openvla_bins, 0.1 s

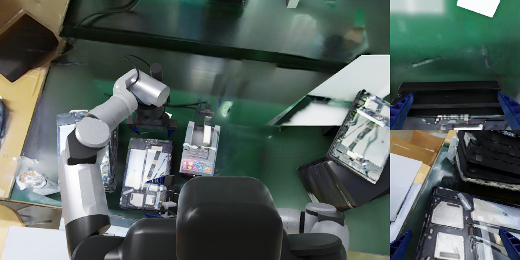R -158 226 1165, -95 -7 31, 7 -100 0, 103. L -145 13 1246, -1 44 90, 100 7 -3, 103. Camera 1242, 0 -31 -95

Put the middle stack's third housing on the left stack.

128 126 128 128 128 128 255 128 130 127 128 128 128 255
